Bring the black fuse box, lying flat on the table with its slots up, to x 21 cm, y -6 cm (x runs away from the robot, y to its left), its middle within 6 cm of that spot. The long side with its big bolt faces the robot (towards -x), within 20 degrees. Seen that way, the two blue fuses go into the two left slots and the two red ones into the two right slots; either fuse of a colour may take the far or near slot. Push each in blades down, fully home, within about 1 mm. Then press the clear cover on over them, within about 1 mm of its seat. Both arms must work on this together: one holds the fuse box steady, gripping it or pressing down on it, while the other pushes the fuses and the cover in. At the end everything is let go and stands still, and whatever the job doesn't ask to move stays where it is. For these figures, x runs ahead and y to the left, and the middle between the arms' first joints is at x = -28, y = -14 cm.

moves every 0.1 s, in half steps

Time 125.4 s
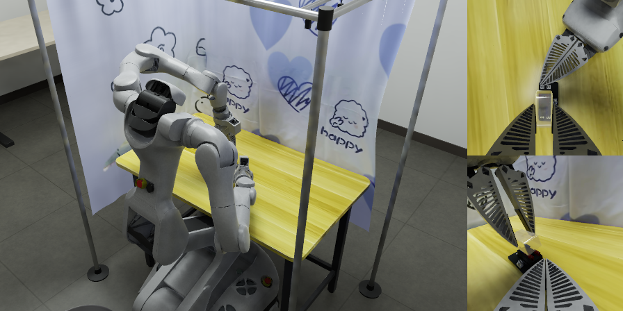C535 R505807673493535593600509504000e489765512 L495795680515599506431514429032e411671684

R502504499 L503510500
R502504499 L503506500
R502504499
R502504499
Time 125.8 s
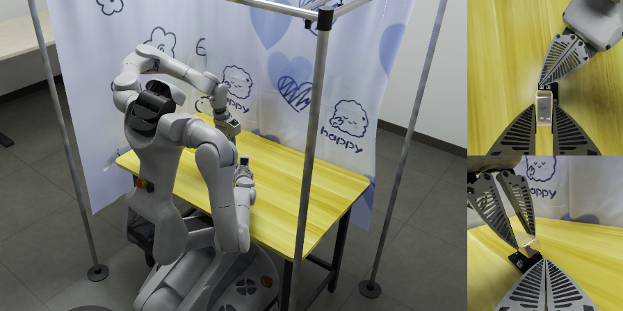C535 R505807673493535593600509504000e489765512 L495796680515599506431514429032e411672685

R502504499
R502504499
R502504499
R502504499
R502504499
R502504499
R502504499
R502504499
R502504499
R502504499
R502504499 L498502501
R502504499 L498506501
R502504499 L498510501
R502504499 L497514500
R502504499 L499514498
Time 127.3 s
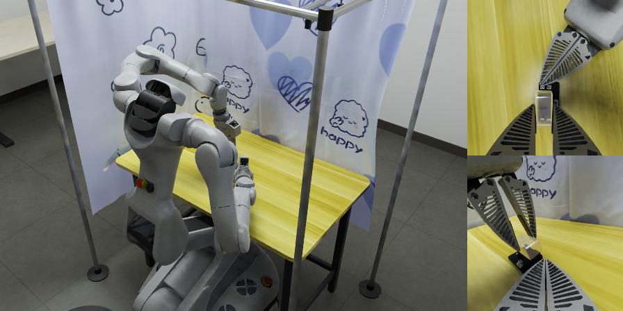C535 R505807673493535593600509504000e489765512 L495798680515599506431515429032e411673685

R502504499 L499514498
R502504499 L503510500
R502504499 L506506501498502504500
R502504499 L504506499496500511500
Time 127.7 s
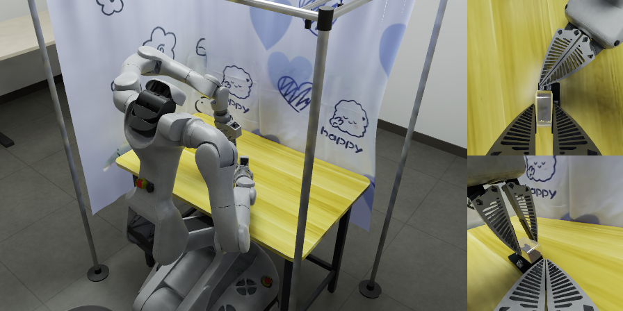C535 R505807673493535593600509504000e489765512 L496800681513599505430512429032e414673684

R502504499 L506504501494500518500
R502504499 L504506502494500521500
R502504499 L507504502495500519500
R502504499 L506504501496500511500
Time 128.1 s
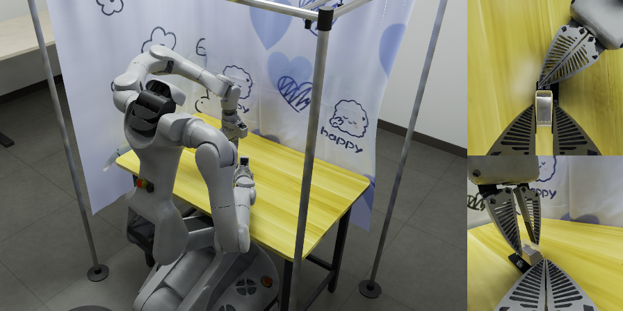C535 R505807673493535593600509504000e489765512 L496801681500600501430501428032e425672682

R502504499 L504504499
R502504499 L500506500
R502504499 L500508500
R502504499 L500508500
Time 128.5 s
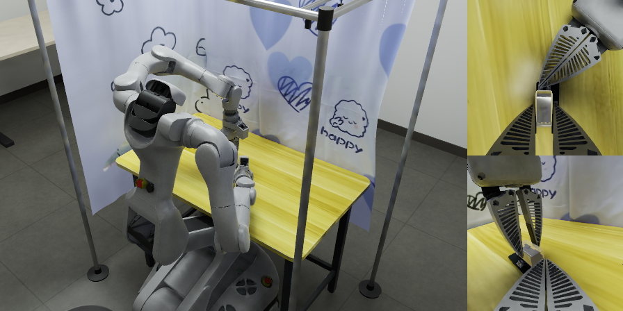C535 R505807673493535593600509504000e489765512 L496802681499600500430499429032e427672682

R502504499 L500506500
R502504499
R502504499
R502504499
R502504499
R502504499
R502504499
R502504499
R502504499
R502504499
R502504499
R502504499
R502504499
R502504499
R502504499 L500502500500500500520
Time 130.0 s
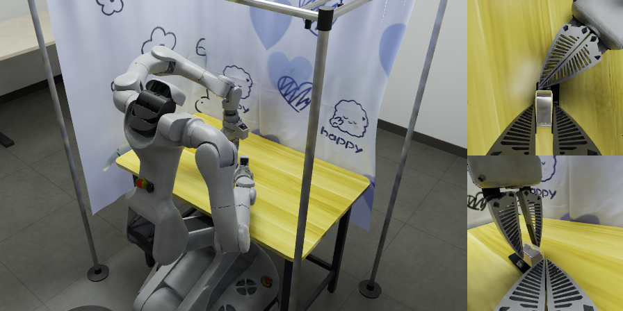C535 R505807673493535593600509504000e489765512 L496803681499600500430499429035e427673682

R502504499 L500502500500500500520
R502504499 L500502500500500500512
R502504499
R502504499
R502504499
R502504499
R502498499 L500492500
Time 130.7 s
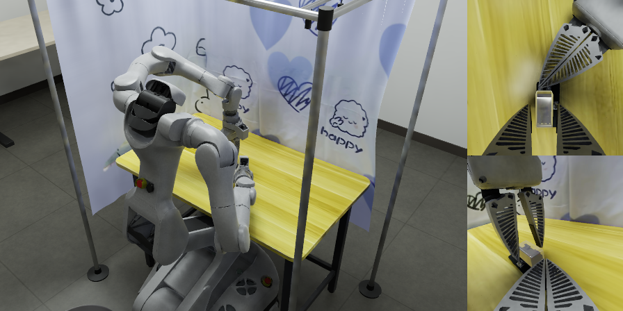C535 R505807673493535593600509504000e489765512 L496803681499600500430499429050e427672682

R502494499 L500484500
R504484499 L499470498
R506474501 L499460498
R508452488 L491450502
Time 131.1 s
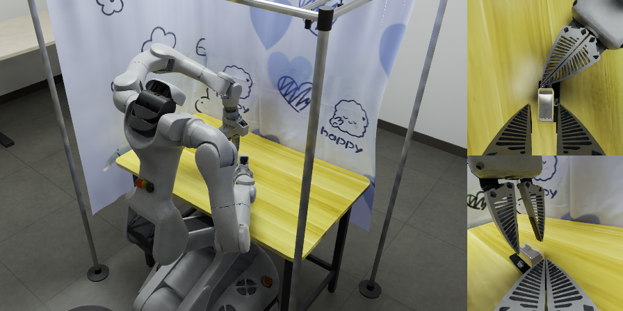C535 R505805672493537593600509504000e489764511 L496797681499600500430499429050e425669682

R511438473 L483444501
R511442457 L475444505
R509450448 L467446507
R502472467 L471458506
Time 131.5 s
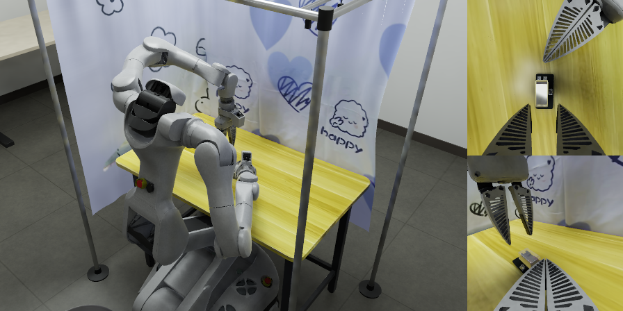C535 R508795664494536593600508503000e490762504 L491787683499600500430499429050e419663681

R494488489 L483472504
R498490501 L487482503
R501488504 L488486502
R501488504 L490488500
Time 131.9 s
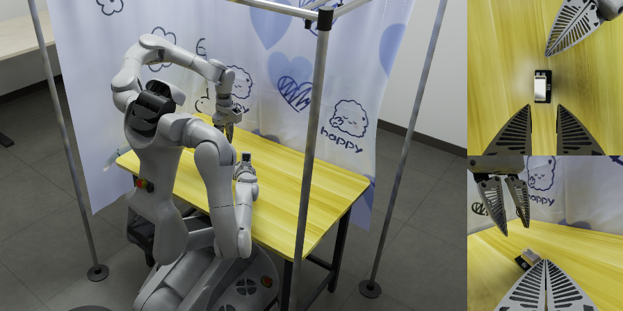C535 R507796663494537593600508503000e490761502 L489784683499600500430499428050e416660681

R501488504 L492490499
R503488503 L493490501
R503492503 L493490501
R500494503 L494490499
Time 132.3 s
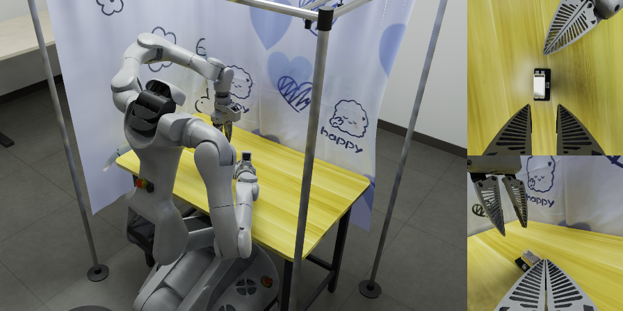C535 R507794663494536593600509503000e490761502 L488782684499600500430499428050e414659681

L496494498
L499498498
L499498498
hold
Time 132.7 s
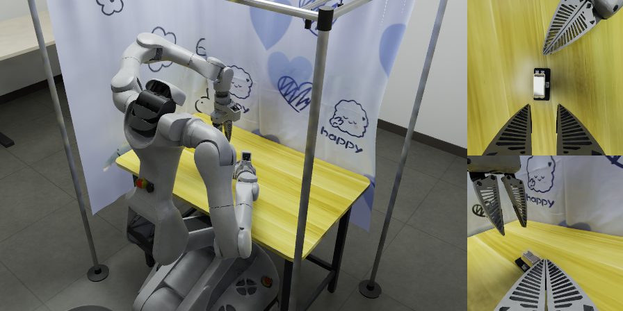C535 R507794663494536593600509503000e490761502 L487782684499600500430499428050e414659681

hold
hold
hold
hold
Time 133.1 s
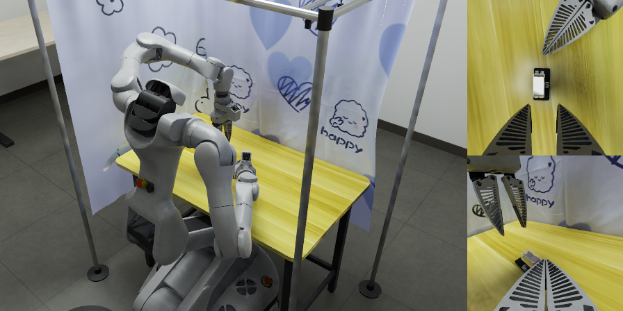C535 R507794663494536593600509503000e490761502 L487782684499600500430499429050e414659681

hold
hold
hold
hold
